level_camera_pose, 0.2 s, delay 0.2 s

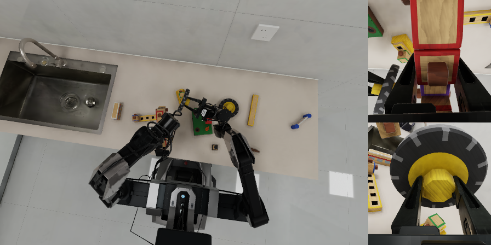R 14 768 247, -91 -18 36, 40 -41 82, 34. L -106 756 113, -1 94 33, -100 0 -3, 31. Camera 950, -1 98 19, 100 1 0
R503692312409482536540459582034 L473689278499594533400500497031

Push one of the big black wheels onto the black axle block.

R503690312409481536540457581000 L473689278499594533400500497000
